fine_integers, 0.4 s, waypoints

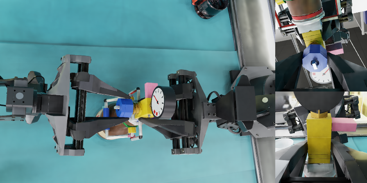R -43 -19 212, 7 99 10, 100 -7 0, 26. L -38 27 219, -7 -100 -1, 97 -7 25, 29. Camera -114 199 696, 19 -38 -90, -9 -92 37
-4267,-1880,21202,-11831,-10989,-13060,2554,-3831,2702,21925,13657,9874,-10748,2931

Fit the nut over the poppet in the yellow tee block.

-4165,-1876,21192,-11826,-10972,-13065,0,-3883,2351,21996,13743,9941,-10733,0
